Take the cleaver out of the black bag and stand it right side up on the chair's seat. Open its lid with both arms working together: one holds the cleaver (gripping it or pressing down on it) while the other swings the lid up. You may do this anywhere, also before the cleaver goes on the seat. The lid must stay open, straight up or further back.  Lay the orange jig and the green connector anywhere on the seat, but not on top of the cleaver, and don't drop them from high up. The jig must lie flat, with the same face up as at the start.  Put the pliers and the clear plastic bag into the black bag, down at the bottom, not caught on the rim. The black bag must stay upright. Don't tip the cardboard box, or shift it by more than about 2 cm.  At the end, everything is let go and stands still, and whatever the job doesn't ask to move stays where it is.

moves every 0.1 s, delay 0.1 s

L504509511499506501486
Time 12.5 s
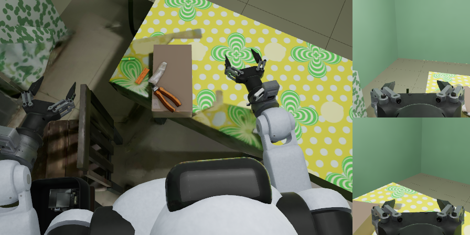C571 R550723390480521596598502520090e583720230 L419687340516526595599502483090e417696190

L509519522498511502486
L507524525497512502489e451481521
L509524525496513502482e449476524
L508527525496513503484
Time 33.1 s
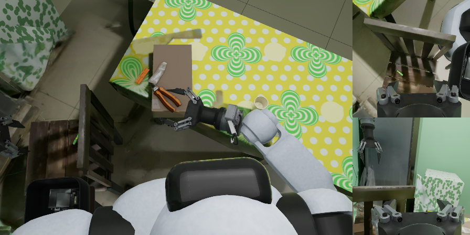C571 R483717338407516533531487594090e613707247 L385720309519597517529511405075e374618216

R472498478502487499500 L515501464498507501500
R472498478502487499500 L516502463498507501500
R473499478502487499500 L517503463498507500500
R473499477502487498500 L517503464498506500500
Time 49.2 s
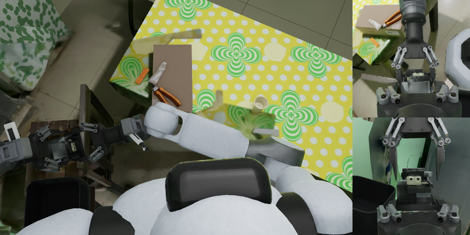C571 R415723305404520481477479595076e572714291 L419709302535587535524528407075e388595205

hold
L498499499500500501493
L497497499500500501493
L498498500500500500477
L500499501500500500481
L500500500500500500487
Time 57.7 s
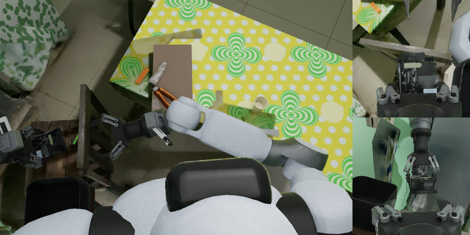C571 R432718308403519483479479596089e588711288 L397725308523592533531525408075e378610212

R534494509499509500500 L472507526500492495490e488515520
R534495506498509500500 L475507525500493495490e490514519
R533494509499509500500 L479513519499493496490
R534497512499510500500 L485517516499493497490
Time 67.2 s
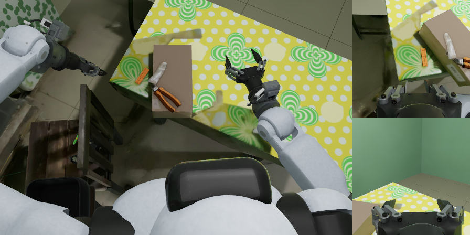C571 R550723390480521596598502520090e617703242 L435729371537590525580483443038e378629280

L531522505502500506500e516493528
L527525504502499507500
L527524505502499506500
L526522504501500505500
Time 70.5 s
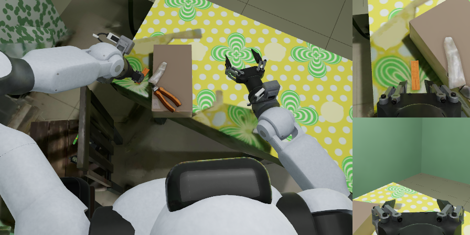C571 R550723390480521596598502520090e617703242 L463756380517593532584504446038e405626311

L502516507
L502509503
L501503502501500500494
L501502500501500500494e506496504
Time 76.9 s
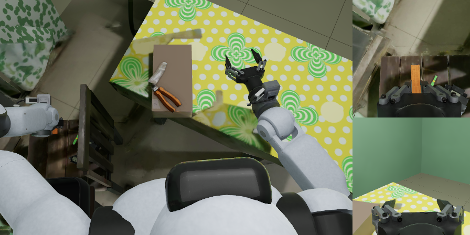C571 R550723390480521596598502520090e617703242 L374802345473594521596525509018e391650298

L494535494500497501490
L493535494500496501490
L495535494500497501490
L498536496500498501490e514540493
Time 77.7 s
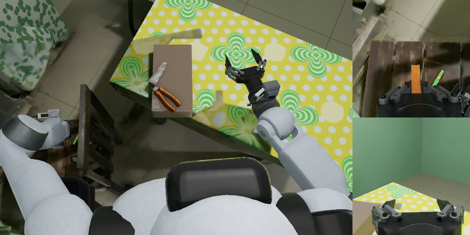C571 R550723390480521596598502520090e617703242 L371830340470594516595528515018e403679296

L501518499
L500514499
L500511500
L500506501501499500490
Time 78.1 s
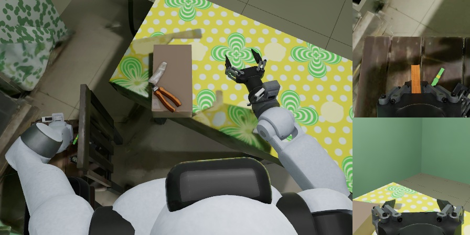C571 R550723390480521596598502520090e617703242 L372837339469594516595528516018e409688294

L501505501
L501506501
L503508500
L502505500
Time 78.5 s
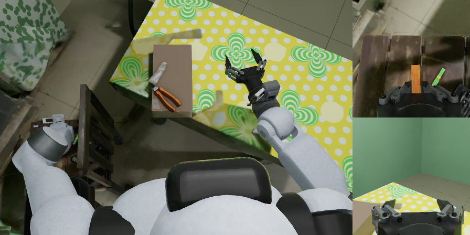C571 R550723390480521596598502520090e617703242 L372839339469594517594528517018e411691293

L501504500
L501505501
L502504500500499500515
L502501501500499500515
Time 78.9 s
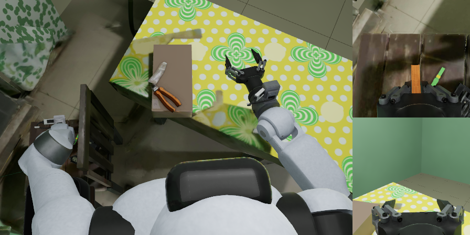C571 R550723390480521596598502520090e617703242 L372841339469594517594528517018e413694292

L500499501500500500513
hold
hold
hold
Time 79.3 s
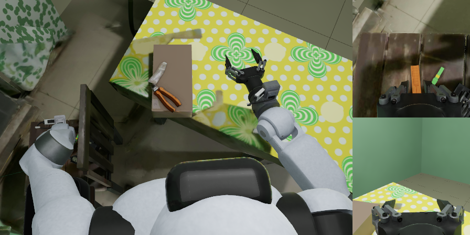C571 R550723390480521596598502520090e617703242 L372841339469594516594528517032e412692292

hold
L498476504
L495453507500502500500
L497440509499504498500
L507444505498506497500
L514446502497511497500e463443491
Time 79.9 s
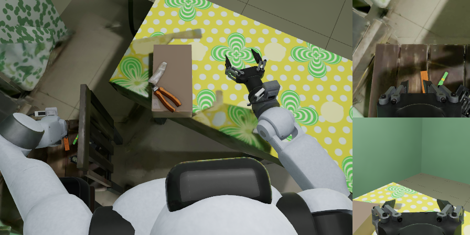C571 R550723390480521596598502520090e617703242 L369823342469594517595529513032e399673296

L515445501496515496500e465446483
L519444501496516495500
L521443503497518495500
L520445500496518496500
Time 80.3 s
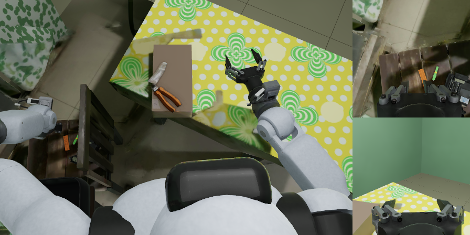C571 R550723390480521596598502520090e617703242 L373800342477596518596525490032e386650292

L517445499496518496500
L518444501496518496500e485460474
L515444500496518497500e487463472
L517443502497518496500
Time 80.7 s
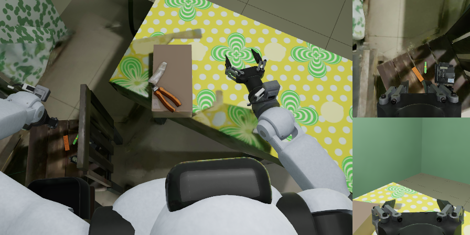C571 R550723390480521596598502520090e617703242 L379777341486598516591519462032e380632284

L517443503496518496500
L515443502496518497500
L514443502497519497500
L514445501497518497500e510457494
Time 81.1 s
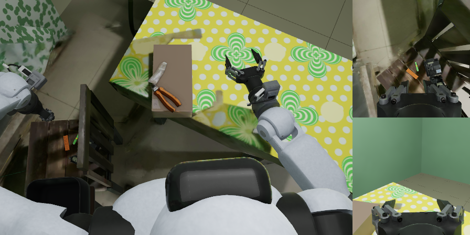C571 R550723390480521596598502520090e617703242 L385754342495599512577511437032e378617276

L515447503497518497500e515456500
L518453505497519498500
L521460507497519498500
L526469509498518498507
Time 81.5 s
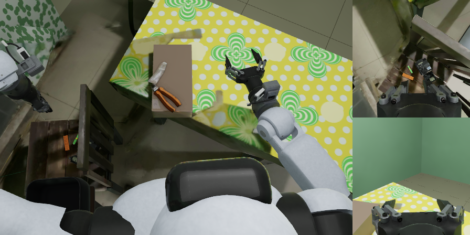C571 R550723390480521596598502520090e617703242 L392735343503600507558504418032e383603275

L527476511499516499507
L530484511499516498511
L532487513500516498507
L532492513500515498510
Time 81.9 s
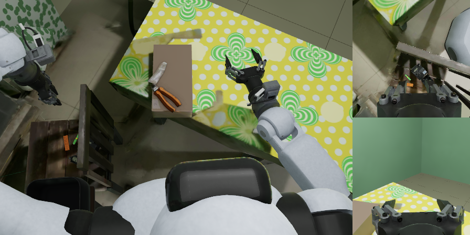C571 R550723390480521596598502520090e617703242 L403726347507600504537501407041e389596279

L534495513500515498507
L534497514500515499510
L534497514500514499507
L535498514500514498510
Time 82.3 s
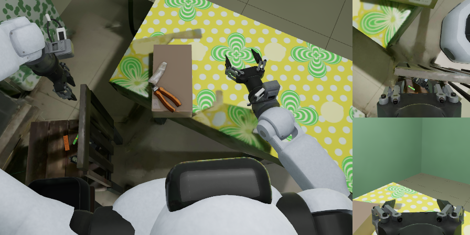C571 R550723390480521596598502520090e617703242 L417724352510599502516500401052e394594286

L534499513500515498507e509506516
L534500512500515498508e508508516
L537501512500515497505
L537502510500515497500
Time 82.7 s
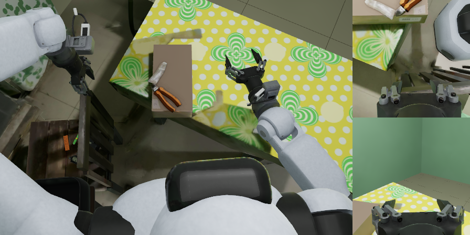C571 R550723390480521596598502520090e617703242 L431723357513599499494500400062e399596294

L536503509500515497500
L536505507500515497500
L536506506500515496500e510512517
L536507505499515496500e509515517
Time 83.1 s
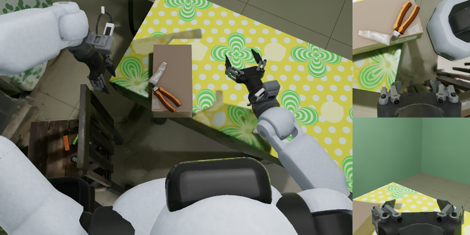C571 R550723390480521596598502520090e617703242 L445725359517598496473500404064e405598301

L536507506499515496500
L537507506500515496500
L536507505500515497500
L535507505500515497500
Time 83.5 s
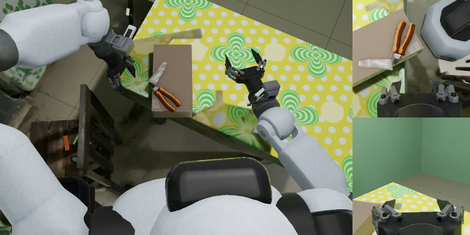C571 R550723390480521596598502520090e617703242 L460728361521597490452501412064e411603308

L532506505499514497500e513516516
L522504504499509498500e507514511
L520504504500506497500
L517503504500507498500
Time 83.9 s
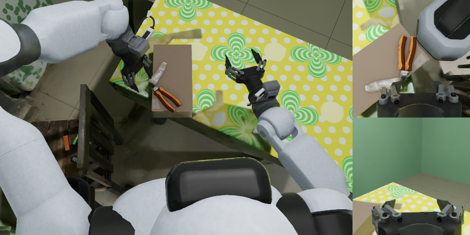C571 R550723390480521596598502520090e617703242 L471730362523596485438502421064e416608314

L516503503500506499500
L513502503500505499500
L510502502500504499500
L508502502500503499500
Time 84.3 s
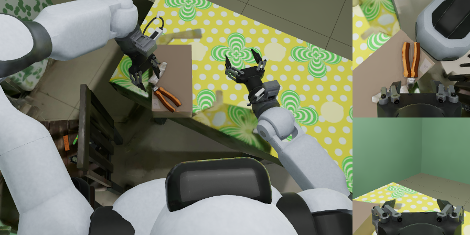C571 R550723390480521596598502520090e617703242 L476731363523596483432504427064e420609316

L509502501500503499500
L509502501500503499500
L509501501500504499500
L506501502
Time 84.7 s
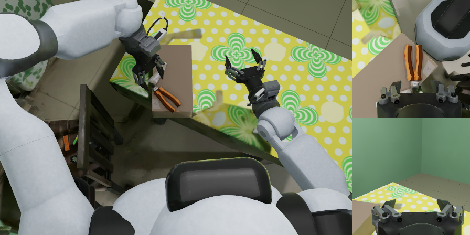C571 R550723390480521596598502520090e617703242 L479732363524596482429504430064e421611317

L504501502e498506501
Le496505500
hold
hold
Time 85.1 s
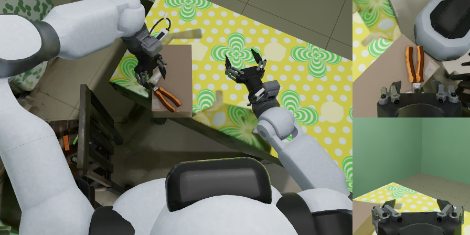C571 R550723390480521596598502520090e617703242 L481732364524595482428505431064e422613318

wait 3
L506512493500501500500
L512523487500502500500
L512526484
L507522489e499517504
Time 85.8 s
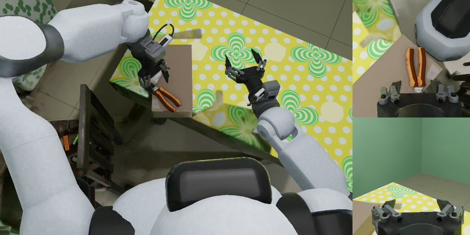C571 R550723390480521596598502520090e617703242 L483737361524595482427505432064e422615319

L503514495e496513502
L504507497
L502503500500500499483
L501502500500500500483
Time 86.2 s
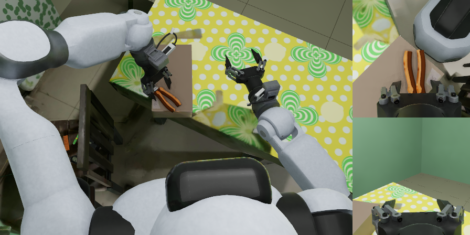C571 R550723390480521596598502520090e617703242 L484742359523595481427505432061e422619320

L501501500500500500460
L501500500500500500460
L501500500500501500462
L501500499500501500469
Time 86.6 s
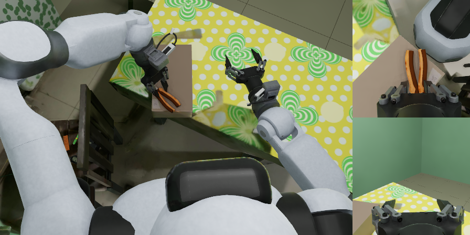C571 R550723390480521596598502520090e617703242 L485743359523595481427505432032e422619320

L501500499500500500469
L501500499500500500469
L501489499
L501478499
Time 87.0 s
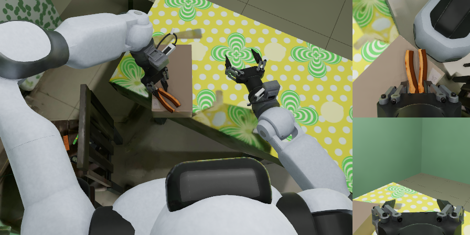C571 R550723390480521596598502520090e617703242 L484742359523595481427504432032e422619320

L501465501
L502460501e487484489
L502474502e489493492
L504491501
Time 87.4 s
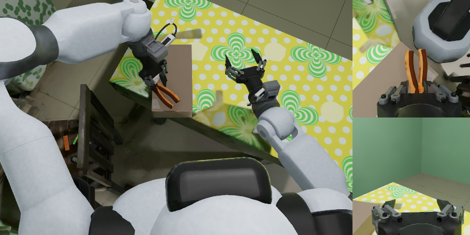C571 R550723390480521596598502520090e617703242 L484730359523596481427504432032e419614317

L502499498
hold
hold
hold
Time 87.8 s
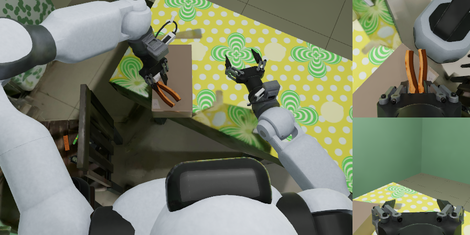C571 R550723390480521596598502520090e617703242 L485729359523595481427505432032e417613316

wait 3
L490498490501497498490
L480496479502494497490
L473496472502493497490
L476496470502494497490
L476496470502494497490
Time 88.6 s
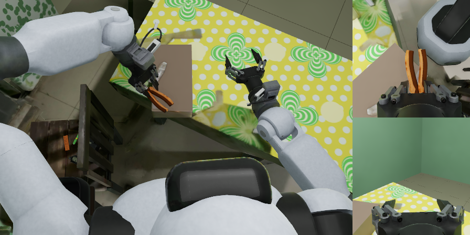C571 R550723390480521596598502520090e617703242 L476727352528595487433510427032e406611308

L476496471502494497490e459504460
L476495471502493496490e459508457
L478494471502493496490
L478495472503494497490
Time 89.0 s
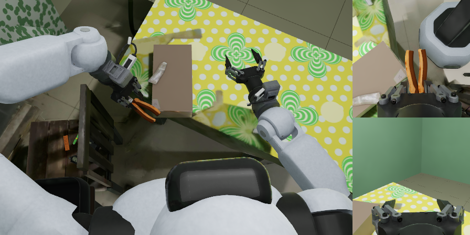C571 R550723390480521596598502520090e617703242 L465725341534594493441515421032e389612292

L478496471503494496490
L477496471502493496490
L477495472502493496490
L478495472502494497490e476528439
